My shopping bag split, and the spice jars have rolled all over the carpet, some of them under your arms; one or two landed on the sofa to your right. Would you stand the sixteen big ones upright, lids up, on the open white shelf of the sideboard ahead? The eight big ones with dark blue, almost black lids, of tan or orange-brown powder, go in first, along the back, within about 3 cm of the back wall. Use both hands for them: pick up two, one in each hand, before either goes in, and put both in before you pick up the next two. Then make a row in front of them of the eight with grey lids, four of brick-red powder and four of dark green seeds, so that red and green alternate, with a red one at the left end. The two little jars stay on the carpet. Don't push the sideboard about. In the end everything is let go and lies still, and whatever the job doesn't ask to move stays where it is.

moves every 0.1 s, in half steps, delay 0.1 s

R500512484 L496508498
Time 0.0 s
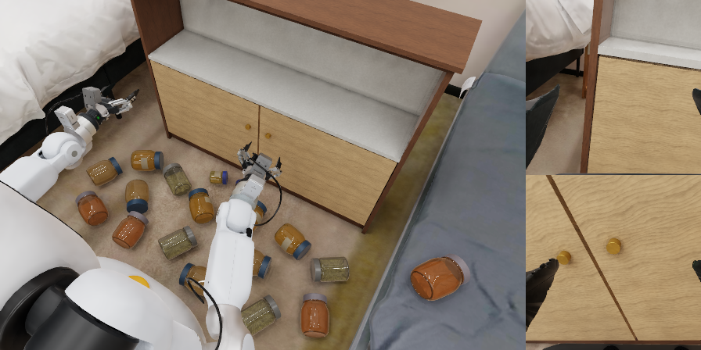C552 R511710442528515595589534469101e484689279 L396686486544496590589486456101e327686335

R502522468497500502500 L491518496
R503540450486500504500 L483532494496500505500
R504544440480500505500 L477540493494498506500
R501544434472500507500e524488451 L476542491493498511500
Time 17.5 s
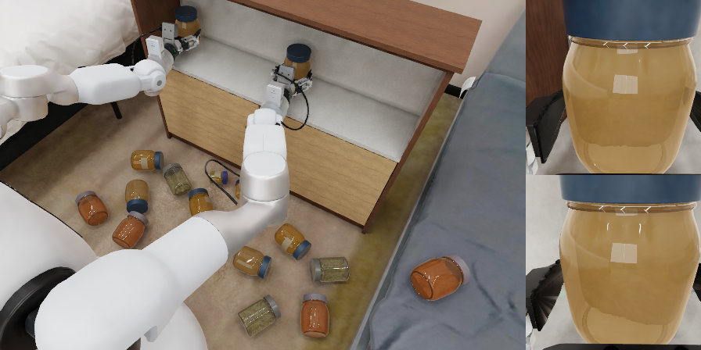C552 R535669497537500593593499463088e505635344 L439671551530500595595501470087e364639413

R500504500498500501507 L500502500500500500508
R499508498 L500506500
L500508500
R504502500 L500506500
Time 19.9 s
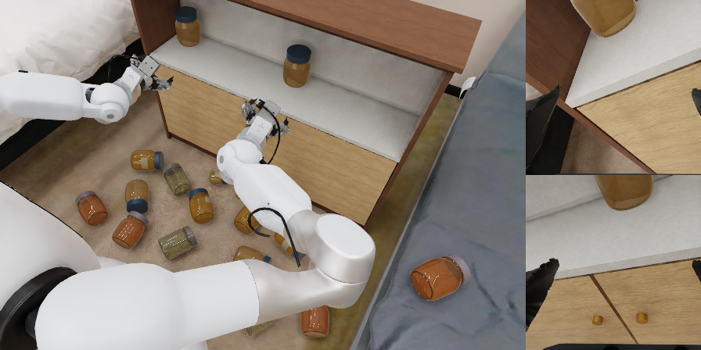C552 R512678451526532591585537462101e534631306 L420683504525530592572557461100e323626405

R470556476487502529500 L476558484492508537500
R470558474487504529500 L480552482493510535500
R474558471487504529500 L480550482493512535500
R477558469487506529500 L479552480493512535500
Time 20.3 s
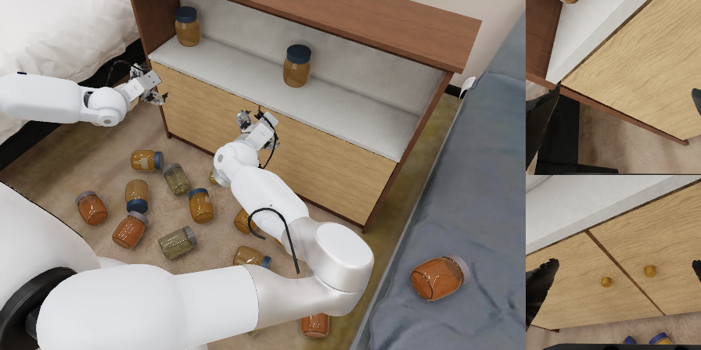C552 R506690446520546587574551456101e533635304 L416695500522542588552571453100e323624405

R481556467487506529500 L479550480493512535500
R481556465484506528500e496530477 L479552477491514536500
R485556463484508528500e495532475 L480550475493514535500
R488558461484510528500 L482548474492516533500e515466514
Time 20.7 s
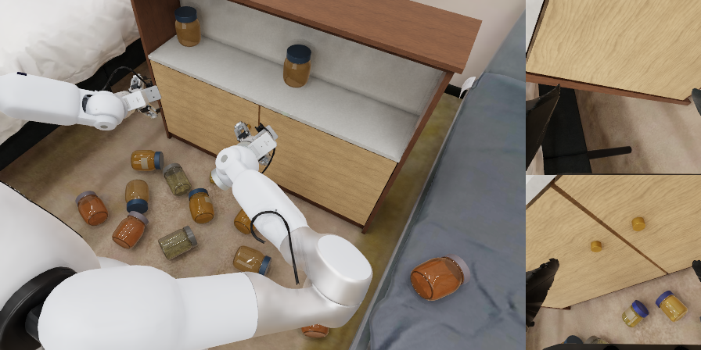C552 R503701440514558580560560447101e532640301 L411706495518552583527579445100e323621407

R489560458483510526500 L484550470489518532500e519460517
R492556458485510525500 L482542474493518535500
R495554456484510524500 L484542473492518533500
R498556454482512525500 L487546466489520532500
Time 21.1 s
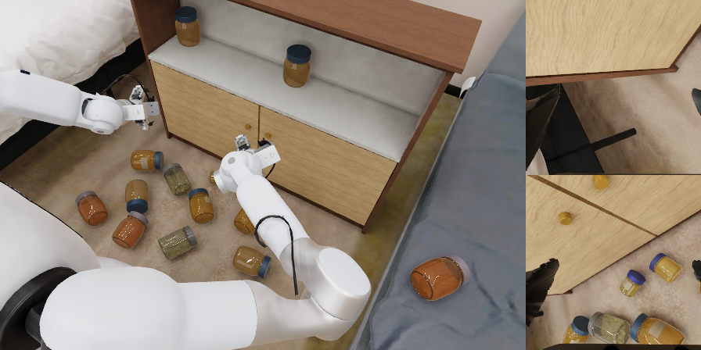C552 R500713431507569572544563436101e532643297 L408717488515563576501577436100e327615409

R498554454482512525500 L483542468491522531500
R500552453481514523500 L483540468491522531500
R504552451481514523500 L481542465491522531500e549456520
R505550453481514523500 L484538465490524529500
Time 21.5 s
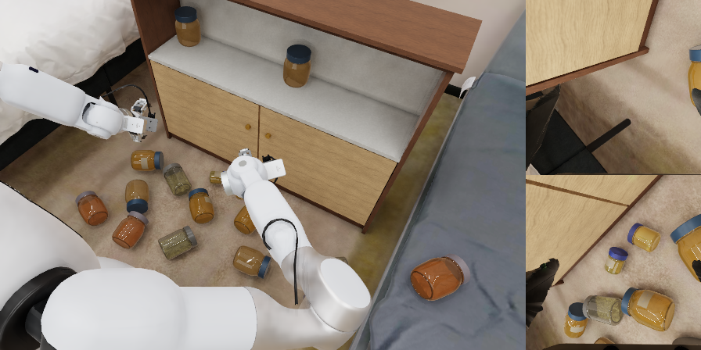C552 R498723422499579562526560424101e531646293 L404726481511572569474569432100e335607413

R508552451480516521500 L484540465490524529500
R508550451479516519500e487532478 L483540464489526528500
R508550451479516519500e483538475 L485540460487526529500e569460515
R503550450480516521500 L482538462489526528500e578460514
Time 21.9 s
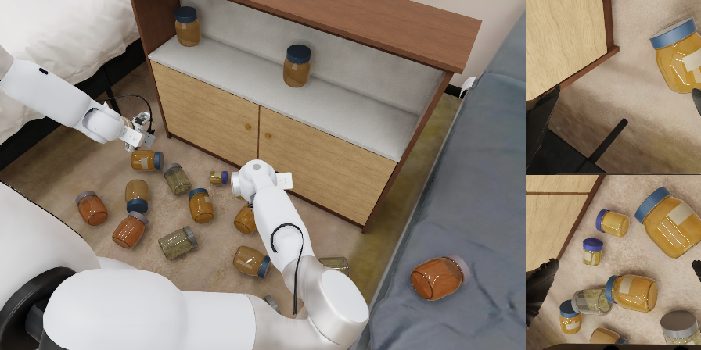C552 R500733412493586550509550414101e530650290 L401736472507580560450554433100e345601416

R501552446479516519500 L486534464488528526500
R509548448478516518500e480536482 L481536460488526526500
R513546448477518516500e474544480 L484534461488528523500
R504550449478520518500 L486536457486528523500e571484502
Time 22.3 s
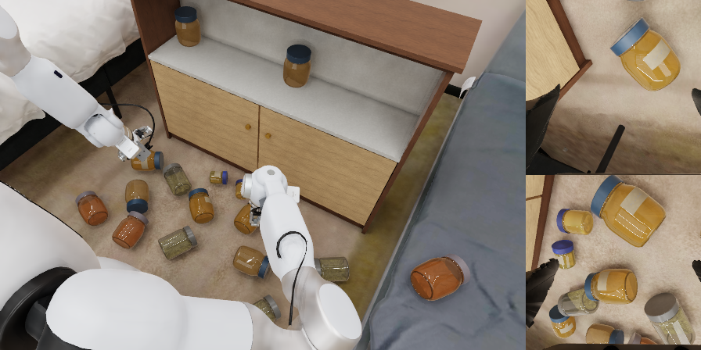C552 R502742401487592537493536407101e527655287 L398743463504586551428538441100e359596417

R501550446476518519500 L483536456486528523500e577486501
R509546448477518516500 L484532458486530523500
R515542451478518513500e469542491 L482534457486530523500
R513544448477516512500e462550488 L485534455486530520500
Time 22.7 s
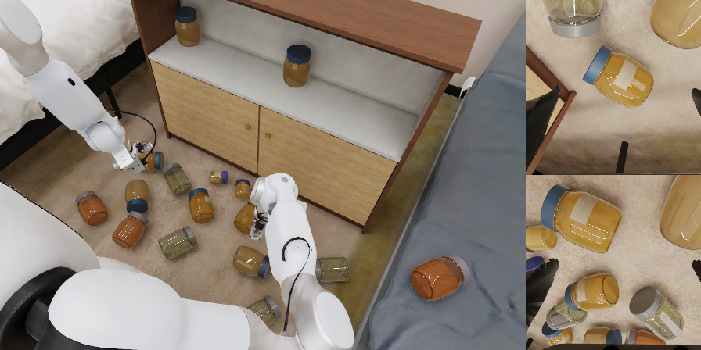C552 R504750390481595523478519404101e524660285 L396751454499592540413519455100e371595417

R500548449480518514500 L485536451485530518500
R502546448483514510500 L482536446484526516500
R510540450485510506500 L483534447488522514500
R508524470492506502500e473530486 L490522468493514509500
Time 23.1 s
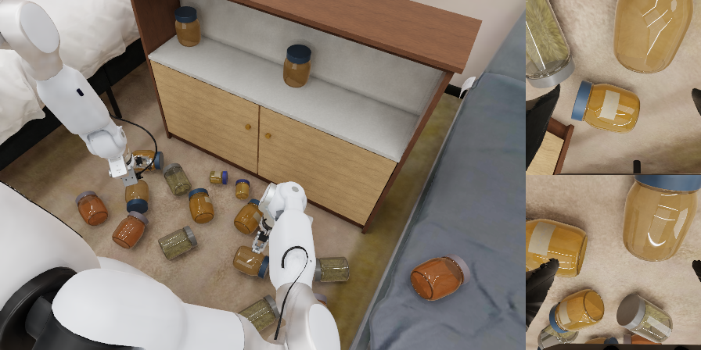C552 R504758380475596513468505405101e519666283 L393757443496595531404505471100e378597417

R507518477495504503500e469532483 L492520470494508506500
R493518481497504507500 L493520469496508505500
R498518480 L495516475497506502500
R502512485 L495510480497504502500e492510502
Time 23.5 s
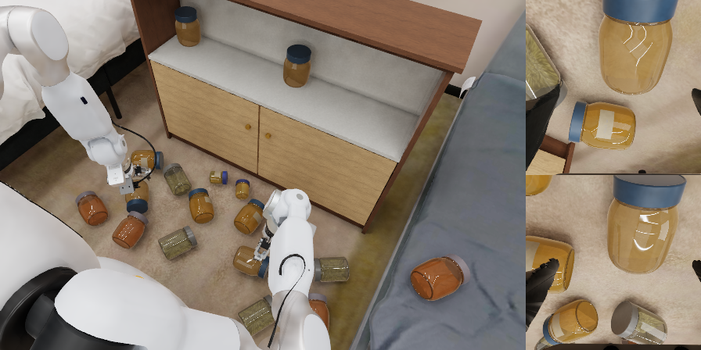C552 R505761376474596511466502406101e516669281 L392761438494596529403502476100e381599416

R505510485e487514489 L495508484
R507510484498502501500e484516489 L498510480498502501500
R498512485 L498510480
R497510490 L498506489
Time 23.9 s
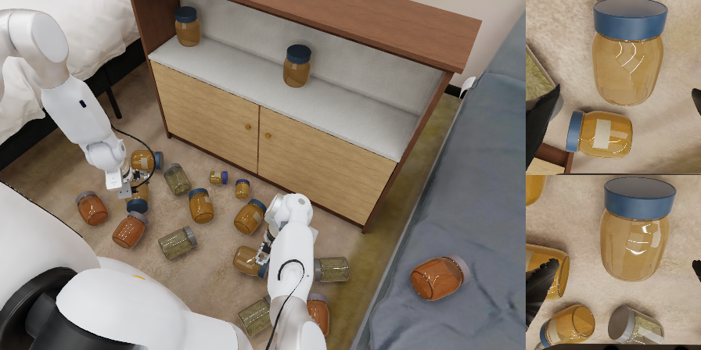C552 R506763374474596511465501406101e515671279 L391763435494596528403500477100e381601417

R501510490 L498506489
R506508490 L500506488
R504508488 L499508487
R504508488e490510492 L500508488498502501500
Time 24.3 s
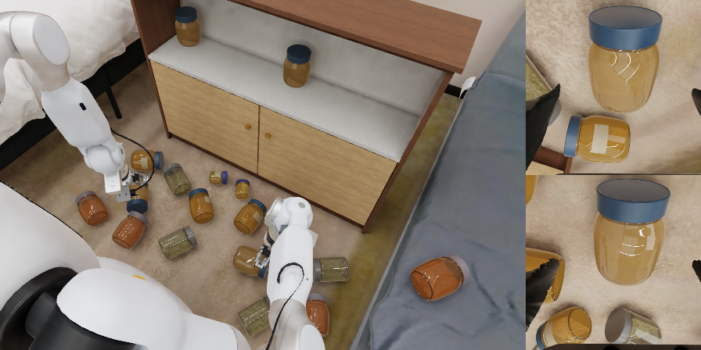C552 R507764372474596511465501406101e514671278 L390764433494596528403500477100e381602417

R504508488e489510493 L499506487
R499508491 L501504490
R497506495 L501502495
Le491502501
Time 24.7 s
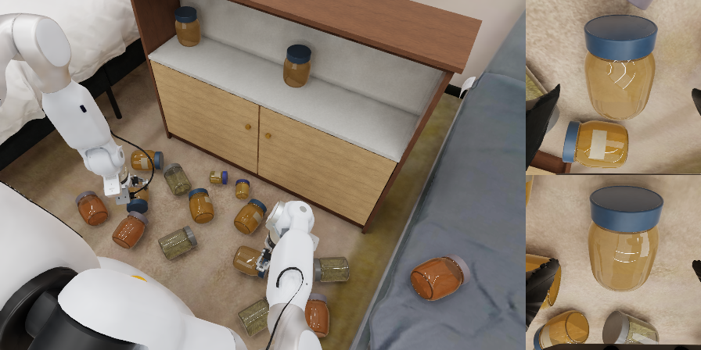C552 R507765370474596511465501406101e513672276 L390765431493596527402499478100e381603417

Le491502501
hold
hold
hold
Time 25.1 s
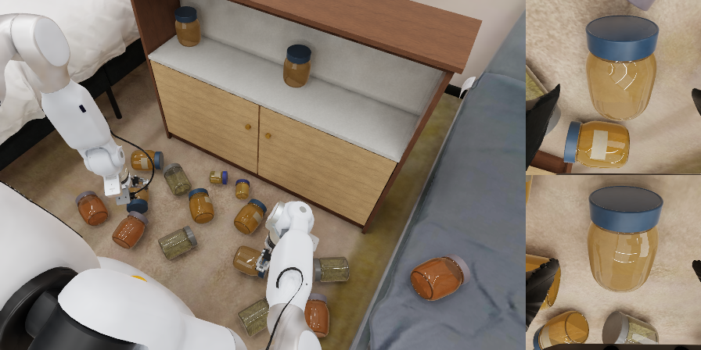C552 R507765370474596511465501406101e513673277 L390765431493596527402500478100e381604417

R495512503497502495500 L500514507
R487522505495502491500 L498528515
R475530508494502490500 L494536522
R475532513494504485500 L496538525
R475530513496502489500 L499534522
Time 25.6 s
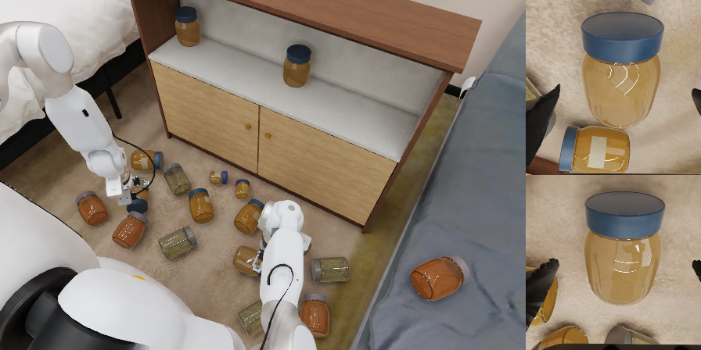C552 R505771371484598507462500408101e510674279 L389771434493596527402499478100e381608417

R475528513498500492500 L500530519
R485528509 L500528516
R484528507e498500515 L499528517
R487528505e499500514 L499530517e488532500
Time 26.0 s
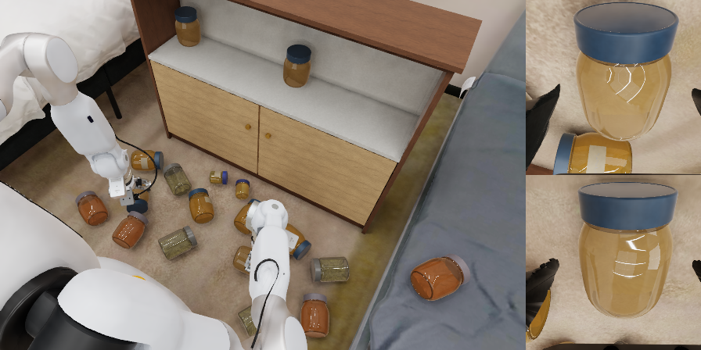C552 R501777373487599506462500408101e507677283 L389777438493596527402499478100e381614417

R491528505 L498530515e487532498
R490528506 L497530514
R488530507 L497530514
R493526504 L499526510
